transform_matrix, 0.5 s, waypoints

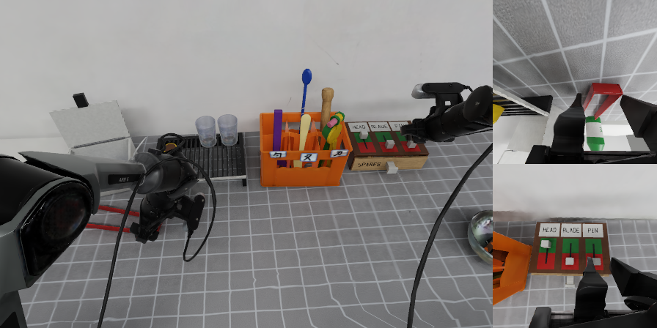R 522 -358 100, 57 0 -82, 0 -100 0, 34. L 351 271 20, 9 50 -86, -98 19 1, 65. Camera 11 35 589, 66 2 -75, 0 -100 -3
right matrix: 0.820 -0.002 0.573 0.522 -0.004 -1.000 0.003 -0.358 0.573 -0.005 -0.820 0.100; gripper: 0.034
left matrix: -0.166 -0.982 0.091 0.351 -0.846 0.189 0.499 0.271 -0.507 0.006 -0.862 0.020; gripper: 0.065

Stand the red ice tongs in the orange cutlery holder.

left matrix: -0.165 -0.982 0.090 0.351 -0.846 0.188 0.499 0.271 -0.507 0.006 -0.862 0.020; gripper: 0.033
